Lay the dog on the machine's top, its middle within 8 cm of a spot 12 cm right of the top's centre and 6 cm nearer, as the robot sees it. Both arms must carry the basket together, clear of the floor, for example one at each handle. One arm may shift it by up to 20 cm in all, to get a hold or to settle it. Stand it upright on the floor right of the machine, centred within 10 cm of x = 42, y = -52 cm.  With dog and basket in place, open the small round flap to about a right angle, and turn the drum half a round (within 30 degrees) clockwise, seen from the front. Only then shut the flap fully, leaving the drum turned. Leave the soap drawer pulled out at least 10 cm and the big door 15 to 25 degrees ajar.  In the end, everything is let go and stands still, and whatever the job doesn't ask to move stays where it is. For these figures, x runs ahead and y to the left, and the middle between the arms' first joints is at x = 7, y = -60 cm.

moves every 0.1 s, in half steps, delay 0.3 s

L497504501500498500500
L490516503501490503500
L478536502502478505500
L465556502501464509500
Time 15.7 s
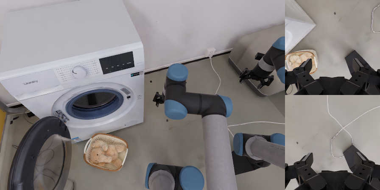C558 R648693385502600500592498460085 L529692347498600500592502461085

L454572497502454511500
L446584495503446514500
L438594487507440515500
L432600481507436515500
L430602471509432516500
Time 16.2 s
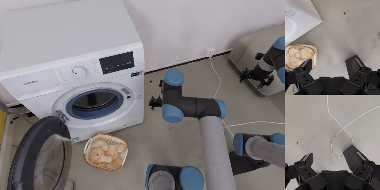C558 R648693385502600500592498460085 L523702348492600501598508483085

L429602462511430517500
L432598455513430518500
L434592449513432518500
L440584445513438518500
L445574443511442515500
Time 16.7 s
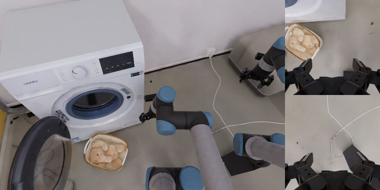C558 R648693385502600500592498460085 L508723343479598502592519534085

L455564444512450513500
L463552450511458511500
L473540460507470509500
L483524472504480506500
L491512484501490503500
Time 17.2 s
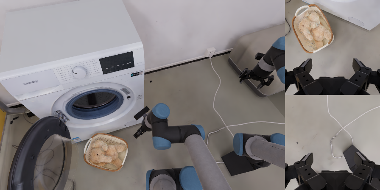C558 R648693385502600500592498460085 L496740332467594500565523573085

L497506492
L500504496
L500504496
L500502496
L500502496
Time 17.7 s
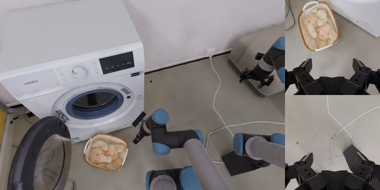C558 R648693385502600500592498460085 L493744328464593499555522581085

hold
L498502499
L493504506
L487508512502498501500
L477512521506496500500
L469516527508494501500
L458520531510492502500
L451526533509492504500
L443530532511490504500
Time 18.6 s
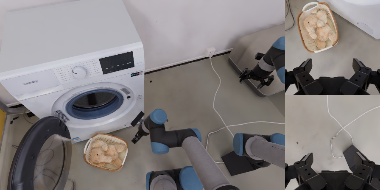C558 R648693385502600500592498460085 L489746331464593500553520582085

L436536529513490505500
L428542526513488505500
L422548520515488506500
L417552511514488508500
L415556500514488509500
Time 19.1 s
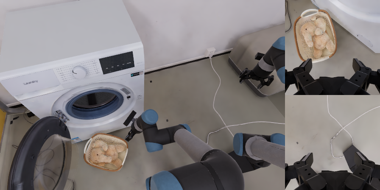C558 R648693385502600500592498460085 L478752336461592505547515587085

L412560490512488509500
L414564478512488509500
L417564466513488511500
L422566458512486513500
L427564449510486512500
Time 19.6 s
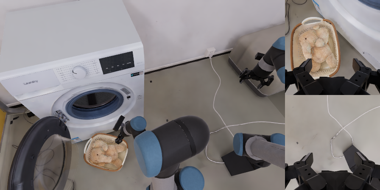C558 R648693385502600500592498460085 L459765337455589511538508592085

L436562444508488512500
L445558436508488512500
L454554435508490512500
L461548434507490509500
L470542439505492508500
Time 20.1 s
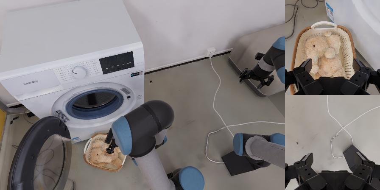C558 R648693385502600500592498460085 L443779326445583513528503596085

L477536447503492508500
L485530456503494508500
L489522466502494505500
L493512478
L495506492
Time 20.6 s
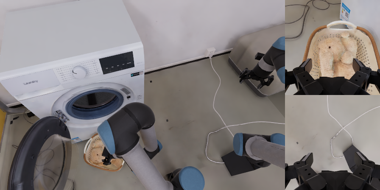C558 R648693385502600500592498460085 L436789313439578513521500598085

hold
hold
hold
hold
L500508500500500500495
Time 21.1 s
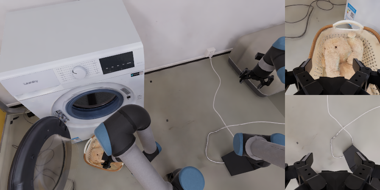C558 R648693385502600500592498460085 L434791309437577512518500598085

L498516499500500500495
L497526501500500500485
L496530500500502500490
L496530500500502500490
L496530500500502500495
L496530500500500500495
L497524501500500500495
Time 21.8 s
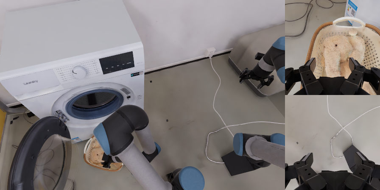C558 R648693385502600500592498460085 L434796309437577512519500598070

L497522501
L497520501
L497522501
L497518501
L497516501
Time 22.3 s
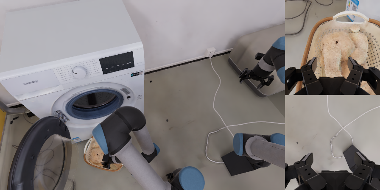C558 R648693385502600500592498460085 L433801309437577512519500598065

L497516501
L497514501
L497514501
L498512499
L498510499
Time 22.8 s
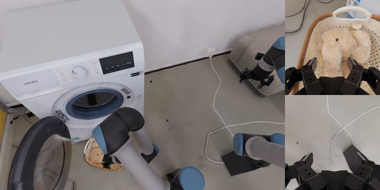C558 R648693385502600500592498460085 L433806309437577512519500598065

L500508500
L499508502
L499508502
L499506502
L499506502
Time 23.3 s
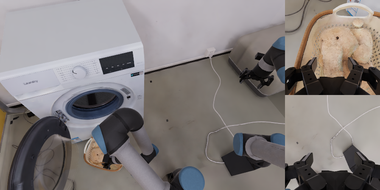C558 R648693385502600500592498460085 L432808309437577512519500598065

L499506502
L499506502
L500504500
L500506500
L497506501
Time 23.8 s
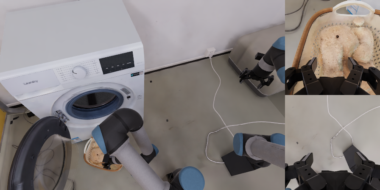C558 R648693385502600500592498460085 L432809309437577512519500598065

L497506501
L497504501
L500506500
L500506500
L500506500
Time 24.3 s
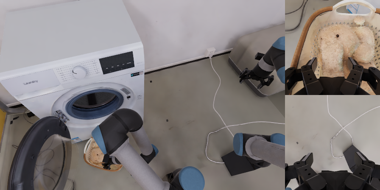C558 R648693385502600500592498460085 L432811309437577512519500598065

hold
hold
hold
hold
L500500500500500500460
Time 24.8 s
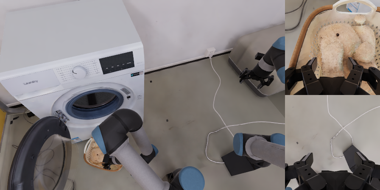C558 R648693385502600500592498460085 L432812309437577512519500598065

L500500500500500500460
L500500500500500500460
L500500500500500500460
L500500500500500500466
L500500500500500500472
L500500500500500500472
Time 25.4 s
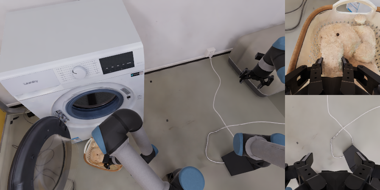C558 R648693385502600500592498460085 L432812309437577512519500598031

L500500500500500500472
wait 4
L500496500
L500492500
L500482500
L500472500
L499464502
L499462502
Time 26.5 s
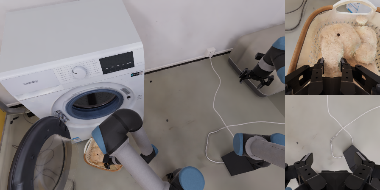C558 R648693385502600500592498460085 L432811309437577512519500598028

L499462502
L499462502
L499462502
L499470502
L499470502
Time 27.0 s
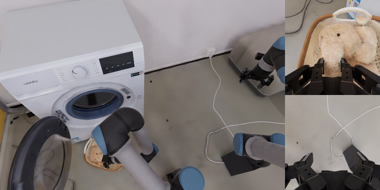C558 R648693385502600500592498460085 L432804309437577512519500598028

L499468502
L499462502
L499462502
L499462502
L499462502
